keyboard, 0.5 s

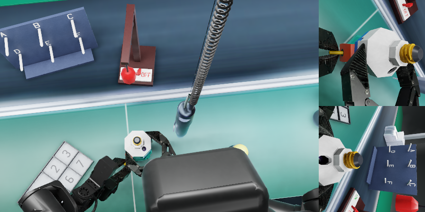R -78 1105 217, -68 34 65, 69 1 72, 80. L -109 1168 155, 43 74 52, 77 0 -64, 6. Camera 1217, 0 96 29, 100 0 0

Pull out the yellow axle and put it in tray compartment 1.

R> x14 L> a10 s12 x6
